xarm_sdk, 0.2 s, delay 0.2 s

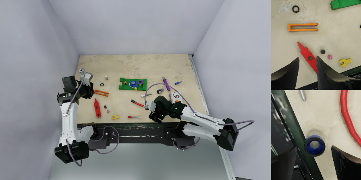R 109 -133 80, 16 48 -86, 94 -33 -1, 66. L 238 303 216, 67 -25 -70, -34 -94 1, 33. Camera -163 8 966, 48 0 -88, -1 -100 -1
right.set_servo_cartesian([109.2, -133.1, 80.3, -179.6, -30.5, 70.3])
right.set_gripper_position(640)
left.set_servo_cartesian([238.0, 303.0, 215.8, 179.4, -45.9, -19.6])
left.set_gripper_position(317)

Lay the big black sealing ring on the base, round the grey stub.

right.set_servo_cartesian([109.9, -133.3, 80.1, -179.8, -30.5, 70.6])
right.set_gripper_position(618)
left.set_servo_cartesian([238.1, 303.2, 215.8, 179.4, -45.9, -19.6])
left.set_gripper_position(324)
